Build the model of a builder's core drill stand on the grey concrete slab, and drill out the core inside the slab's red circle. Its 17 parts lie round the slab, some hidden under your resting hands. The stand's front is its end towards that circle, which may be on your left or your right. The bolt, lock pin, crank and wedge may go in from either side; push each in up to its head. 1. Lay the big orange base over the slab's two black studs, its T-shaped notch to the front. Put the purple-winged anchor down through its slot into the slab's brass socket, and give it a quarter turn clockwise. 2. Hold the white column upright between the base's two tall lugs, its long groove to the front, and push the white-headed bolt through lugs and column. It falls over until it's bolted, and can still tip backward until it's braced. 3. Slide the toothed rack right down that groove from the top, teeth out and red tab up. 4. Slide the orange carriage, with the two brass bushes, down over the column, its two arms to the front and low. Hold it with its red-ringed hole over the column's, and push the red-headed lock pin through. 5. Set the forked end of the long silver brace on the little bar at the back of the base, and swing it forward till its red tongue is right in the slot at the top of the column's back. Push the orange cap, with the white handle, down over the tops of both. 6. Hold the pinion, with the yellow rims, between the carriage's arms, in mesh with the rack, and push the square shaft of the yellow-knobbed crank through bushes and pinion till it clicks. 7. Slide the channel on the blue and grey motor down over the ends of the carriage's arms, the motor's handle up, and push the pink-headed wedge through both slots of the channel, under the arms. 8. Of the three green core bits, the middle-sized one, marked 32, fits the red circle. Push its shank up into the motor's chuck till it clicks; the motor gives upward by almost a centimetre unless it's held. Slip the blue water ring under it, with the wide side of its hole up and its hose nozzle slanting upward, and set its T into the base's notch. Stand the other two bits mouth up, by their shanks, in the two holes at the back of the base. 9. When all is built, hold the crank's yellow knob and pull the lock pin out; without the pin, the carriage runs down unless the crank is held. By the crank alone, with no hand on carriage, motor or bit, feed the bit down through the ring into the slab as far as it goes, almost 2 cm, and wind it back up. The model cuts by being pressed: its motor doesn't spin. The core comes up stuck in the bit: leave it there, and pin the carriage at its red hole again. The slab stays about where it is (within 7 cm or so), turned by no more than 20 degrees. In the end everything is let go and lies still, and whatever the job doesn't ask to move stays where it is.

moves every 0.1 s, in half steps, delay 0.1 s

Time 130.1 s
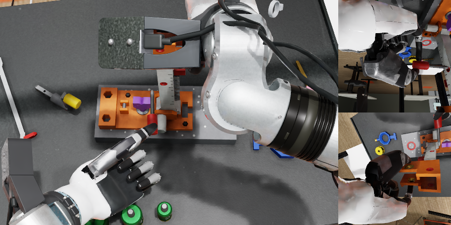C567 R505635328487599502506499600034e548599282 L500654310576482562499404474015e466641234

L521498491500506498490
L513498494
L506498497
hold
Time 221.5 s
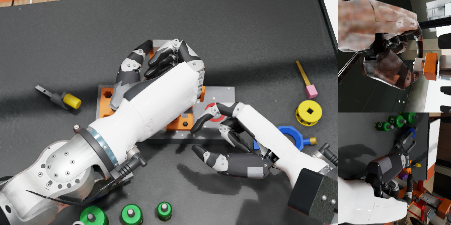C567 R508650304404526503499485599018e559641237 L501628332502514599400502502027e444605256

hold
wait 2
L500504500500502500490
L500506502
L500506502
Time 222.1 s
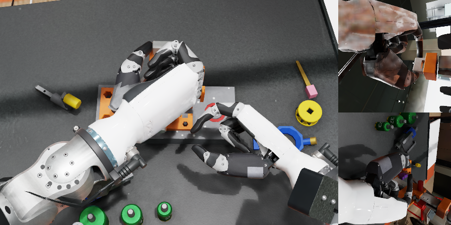C567 R508650304404526503499485599018e559641237 L501628332503514599400502502027e444605256

L500504502
L502504500
L502504500
L502506500e505490509
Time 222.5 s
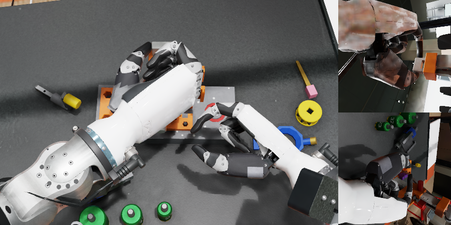C567 R508650304404526503499485599018e559641237 L501629332503514599400502502027e444605256

L500506500e505488509
L498508500
L498506502
hold
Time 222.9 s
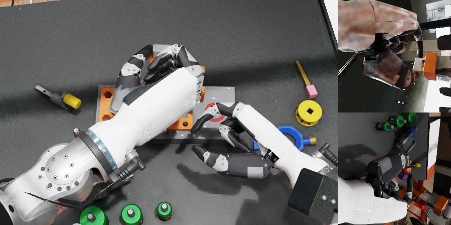C567 R508650304404526503499485599018e559641237 L501630332503514599400502503027e444604257

hold
hold
hold
L500504502
L500508502
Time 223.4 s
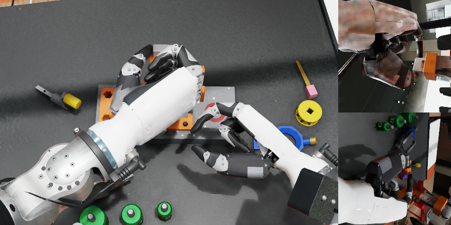C567 R508650304404526503499485599018e559641237 L501630332503514599400502503027e445604257

L500510502
L498512500
L498514498
L498514498498502502490
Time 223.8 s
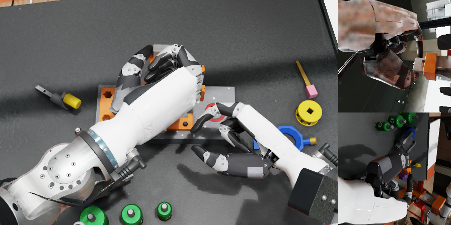C567 R508650304404526503499485599018e559641237 L501631333503514599400502503027e445605258

L498510498e503492504
L498508498e501492504
L498508498
L498506498
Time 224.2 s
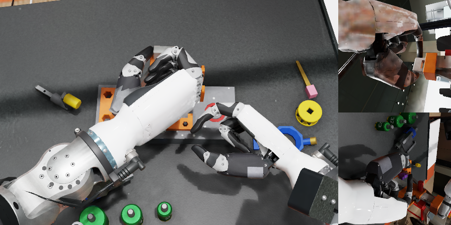C567 R508650304404526503499485599018e559641237 L501632333504514599400502504027e446604258

L498506498
L498506498
L498506498
L498506498
L498506498
L500506500
L500504500
L498504500
L500504500
L500504500
L500504500
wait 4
L500500500500500500520
L500496500502500500520
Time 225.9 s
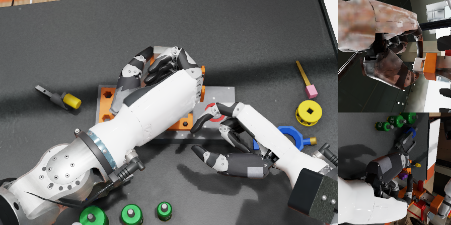C567 R508650304404526503499485599018e559641237 L501632332504514599400502504027e446604258

L500498500502500500516
L504484502504500497505
L504484502504500497500
L504484502504502497500
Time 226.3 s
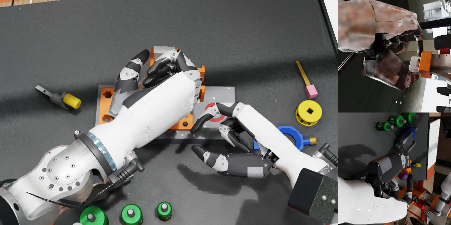C567 R508650304404526503499485599018e559641237 L500634332503516599400500503034e446605258

L506484503504502497500
L504484502504502497500
L504484502
L502486502
L502486502
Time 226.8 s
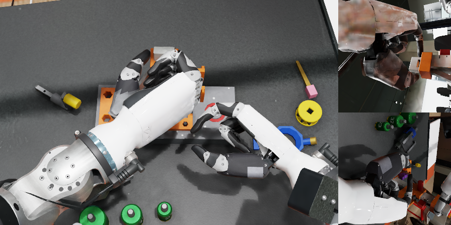C567 R508650304404526503499485599018e559641237 L501634332503516599400501503034e446605258

L502488502
L502492502
L502492502
L502496502
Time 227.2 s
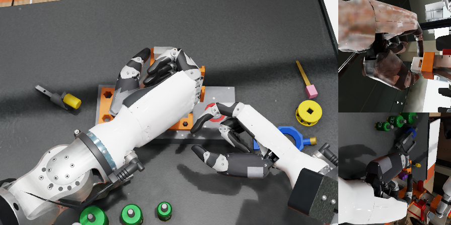C567 R508650304404526503499485599018e559641237 L501632332504515599400502503034e446605258

hold
hold
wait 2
R516496504506500487500 L499492496
R529490508509500473500 L499484490
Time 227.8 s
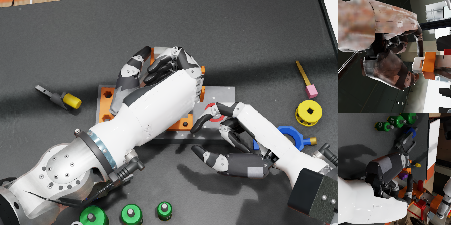C567 R508650304404528503498485599018e561640237 L501632333504514599400502504034e445604258

R539492511515500460500 L502476484
R537498511515500458500 L503474480
R537504513516500456507 L503472478
R539508513513500457507 L503472478
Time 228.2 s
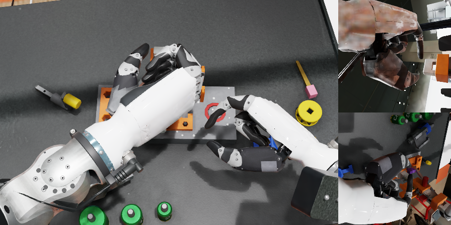C567 R513650305413549505492477597018e565638237 L500626330503513599400502503034e443601257

R540508515514500455510 L504484484
R542508517516500456509 L503496490
R542508519516500456511 L501504496
R542510517514500455509 L498504498
